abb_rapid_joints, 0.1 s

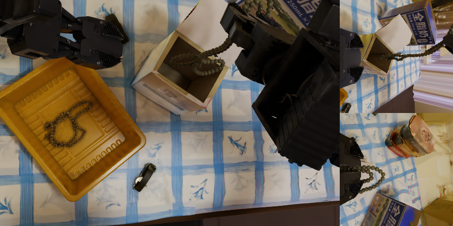R joints 41 -151 -59 -130 -173 -25 -73, 469 -74 406, 63 -16 -76, -27 -96 -1, 12. L joints -45 54 -42 -99 38 19 -70, 445 99 277, -7 -88 -46, -100 8 1, 0. Camera 300 191 852, 6 -31 -95, -2 -95 31
T_ROB_R: MoveAbsJ [40.8,-150.7,-59.4,-130.2,-173.0,-24.7,-73.3], vmax, fine, tool0;
T_ROB_R: g_MoveTo 11.7;
T_ROB_L: MoveAbsJ [-44.9,53.8,-42.4,-99.0,37.6,19.3,-69.6], vmax, fine, tool0;
T_ROB_L: g_MoveTo 0.0;

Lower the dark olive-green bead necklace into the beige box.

T_ROB_R: MoveAbsJ [47.3,-151.1,-58.2,-131.9,-166.9,-28.7,-74.0], vmax, fine, tool0;
T_ROB_R: g_MoveTo 0.0;
